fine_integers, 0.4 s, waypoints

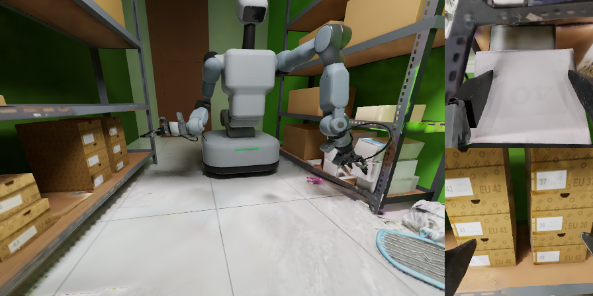R 69 -619 233, -8 -99 -15, -100 9 0, 101. L 412 446 75, 1 64 -77, -100 2 0, 72. Camera 1021 -325 401, -95 15 -27, 16 99 -1
6909,-61877,23283,12478,-13600,10776,10124,41249,44574,7499,-18013,18357,6497,7242

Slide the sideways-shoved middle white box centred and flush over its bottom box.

6914,-61883,23288,12491,-13589,10788,10140,41427,48236,7714,-17940,18190,6634,7186
